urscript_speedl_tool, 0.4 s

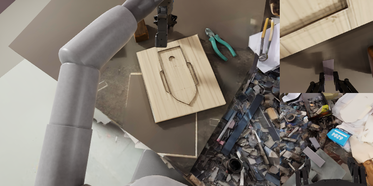R 628 563 -19, -10 58 81, 99 2 11, 72. L 20 682 546, 3 97 24, -99 0 12, 18. Camera 702, -12 93 35, 99 13 0

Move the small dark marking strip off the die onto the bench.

speedl(in_tool([0.000, 0.000, 0.000, 0.00, 0.00, 0.00]), a=5) # right
rq_move(0) # right
speedl(in_tool([0.001, 0.001, 0.008, -0.01, 0.01, 0.00]), a=5) # left
rq_move(148) # left
